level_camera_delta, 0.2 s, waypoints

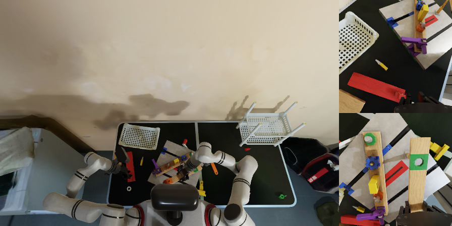R 62 1151 235, -30 94 -15, 42 -1 -91, 32. L -243 1177 254, 33 94 1, 51 -17 -85, 22. Camera 1329, 0 87 50, 100 0 0

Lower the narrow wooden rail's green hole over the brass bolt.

R498507500500499501468 L500500500500500500499
